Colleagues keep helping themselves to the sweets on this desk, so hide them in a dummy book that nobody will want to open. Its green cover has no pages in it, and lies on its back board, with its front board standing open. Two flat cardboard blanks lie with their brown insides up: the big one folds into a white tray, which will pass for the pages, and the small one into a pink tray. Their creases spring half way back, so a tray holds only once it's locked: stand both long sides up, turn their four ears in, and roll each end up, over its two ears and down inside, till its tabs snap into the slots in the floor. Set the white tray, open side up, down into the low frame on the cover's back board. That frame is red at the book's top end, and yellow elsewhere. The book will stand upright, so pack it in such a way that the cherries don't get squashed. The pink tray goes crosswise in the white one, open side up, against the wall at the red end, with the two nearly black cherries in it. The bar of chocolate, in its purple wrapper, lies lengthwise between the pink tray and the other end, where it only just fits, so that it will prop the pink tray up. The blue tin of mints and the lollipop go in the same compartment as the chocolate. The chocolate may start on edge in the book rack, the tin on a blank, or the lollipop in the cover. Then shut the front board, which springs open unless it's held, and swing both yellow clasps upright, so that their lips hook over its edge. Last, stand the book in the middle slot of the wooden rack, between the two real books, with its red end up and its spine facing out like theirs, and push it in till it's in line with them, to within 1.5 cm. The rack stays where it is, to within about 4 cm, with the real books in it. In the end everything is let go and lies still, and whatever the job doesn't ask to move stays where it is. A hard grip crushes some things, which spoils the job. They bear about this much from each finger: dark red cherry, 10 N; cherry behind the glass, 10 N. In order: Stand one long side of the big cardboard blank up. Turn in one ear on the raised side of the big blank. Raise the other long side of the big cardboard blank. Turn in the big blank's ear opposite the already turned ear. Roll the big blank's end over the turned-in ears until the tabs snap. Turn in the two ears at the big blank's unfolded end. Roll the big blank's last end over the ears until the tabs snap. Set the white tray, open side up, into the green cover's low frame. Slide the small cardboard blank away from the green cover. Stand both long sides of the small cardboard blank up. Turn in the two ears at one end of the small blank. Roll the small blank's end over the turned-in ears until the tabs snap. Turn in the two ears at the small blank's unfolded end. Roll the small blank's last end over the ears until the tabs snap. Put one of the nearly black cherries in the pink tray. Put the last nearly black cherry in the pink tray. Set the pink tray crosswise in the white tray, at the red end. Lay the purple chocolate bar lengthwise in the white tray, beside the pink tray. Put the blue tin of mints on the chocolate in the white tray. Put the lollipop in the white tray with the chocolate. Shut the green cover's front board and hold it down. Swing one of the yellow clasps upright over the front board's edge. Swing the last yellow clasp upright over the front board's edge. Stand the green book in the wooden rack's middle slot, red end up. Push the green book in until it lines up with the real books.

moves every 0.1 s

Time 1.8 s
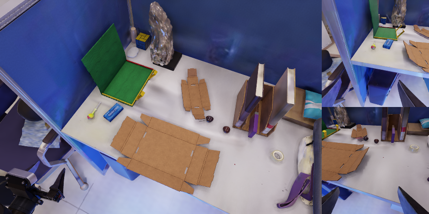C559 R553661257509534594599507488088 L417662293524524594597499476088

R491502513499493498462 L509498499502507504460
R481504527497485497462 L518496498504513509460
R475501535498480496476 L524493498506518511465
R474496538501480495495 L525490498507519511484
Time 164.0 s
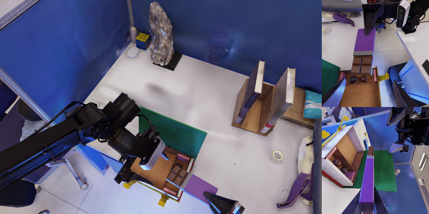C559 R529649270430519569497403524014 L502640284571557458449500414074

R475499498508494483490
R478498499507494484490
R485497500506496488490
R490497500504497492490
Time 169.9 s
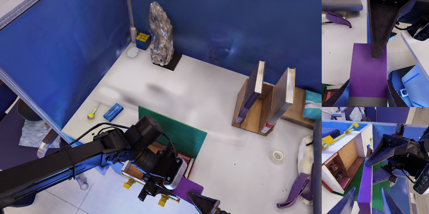C559 R521648269429526565477404514040 L515652276572556459450500413053

R502502501
R501502501
R501502500
R510497491
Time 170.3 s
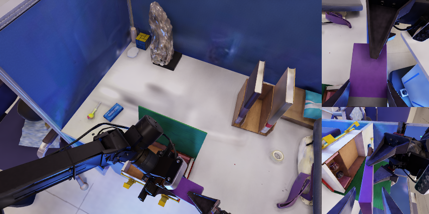C559 R522648269430527566476404514040 L515652276572556459450500413053

R518494481
R517495478497503504500
R513498481493507507500
R508502487490510510500
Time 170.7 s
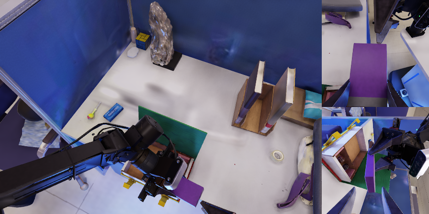C559 R528646264434527570479404517040 L515651276572556458450500413053

R504506491488512512500
R504507495487514513500 L486506511503498505490
R504507497487516513500 L471513522506497511490
R504507498487516513500 L461518530509495516490
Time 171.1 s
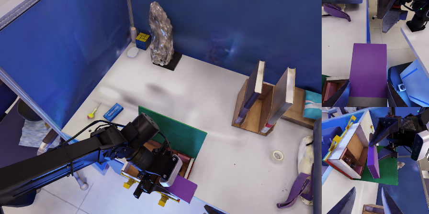C559 R530648261444529577499406534040 L509654280568562461452498412053

R504507499487516513500 L459518532510495517490
R504508499487516513500 L459518530510496517490
R504508498488516513500 L459518529510496516490
R504508498488516513500 L461517527509497515490
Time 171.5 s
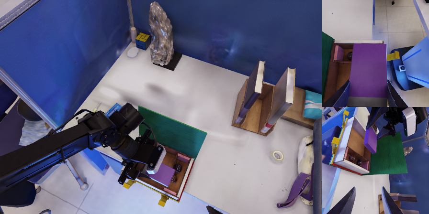C559 R531650260455533583519413546040 L495660291557577472457499410053

R504508498488516513500 L465515524508497514490
R505508498488517513500 L474512516506498511490
R505508498488517513500 L482509511504499508490
R505507498488517513500 L489505505502500505490
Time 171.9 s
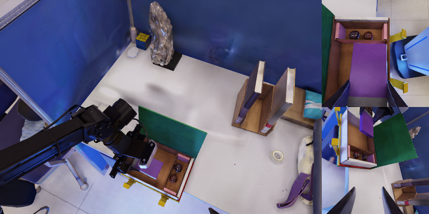C559 R532653259466541585540425553040 L487663296549584478459500409053

R505505498488517512500 L493503503501500504490
R505504499489517512500 L495503502501500503490
R505505499489517512500 L495504501501500503490
R505505498489517513500 L495505501501500503490
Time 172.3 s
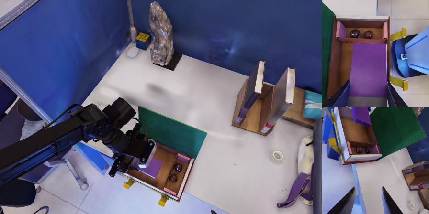C559 R533656258476550583559440553040 L487662297549585478459500409053

R505504498490517513500 L495505501501500503490
R504504498490516512500 L496504500
R504504498490516512500 L497503500
R504504498490517512500 L499502500
